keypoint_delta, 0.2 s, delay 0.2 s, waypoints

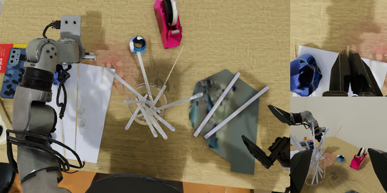R 250 431 33, -74 -10 67, 68 -8 73, 78. L -175 618 268, -6 90 42, 100 6 2, 2. Camera 701, 4 98 20, 100 -4 0

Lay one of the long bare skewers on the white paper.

R500500500497501496503501503 L497521491487503493496503492
